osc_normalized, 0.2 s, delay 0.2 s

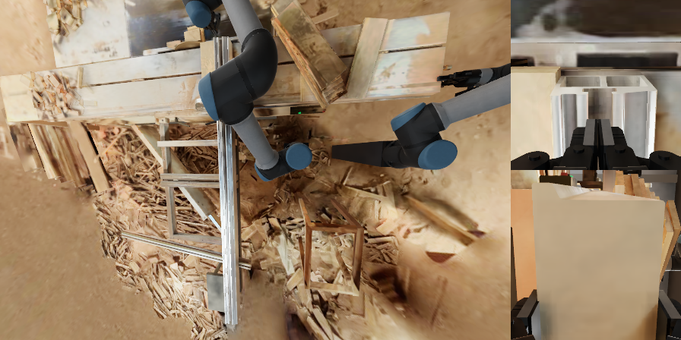R 361 -412 -30, 0 100 0, 0 0 100, 57. L 635 679 135, 0 0 -100, 0 -100 0, 1. Camera 31 325 955, -13 18 -97, -1 -98 -18

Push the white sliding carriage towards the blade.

[-0.001, 0.193, 0.000, 0.000, 0.000, 0.000, 0.60, 0.000, 0.000, 0.000, 0.000, 0.000, 0.000, 1.00]
